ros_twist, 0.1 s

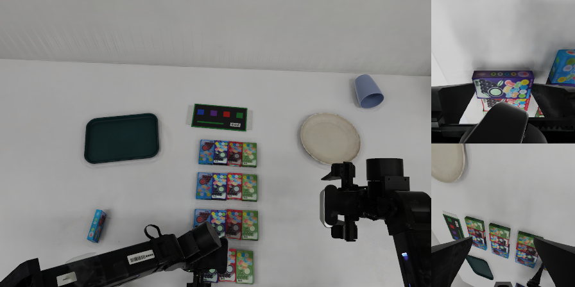R 266 -249 171, 35 32 -88, -93 0 -37, 88. L 120 28 17, -1 -37 -93, 100 -1 0, 81. Camera 18 18 883, 48 1 -88, 4 -100 1

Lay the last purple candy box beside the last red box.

right_twist: {linear: {x: 0.000, y: 0.000, z: 0.000}, angular: {x: 0.00, y: 0.00, z: 0.00}}
right_gripper: {position: 0.088}
left_twist: {linear: {x: -0.003, y: -0.019, z: -0.005}, angular: {x: 0.00, y: 0.00, z: 0.00}}
left_gripper: {position: 0.076}
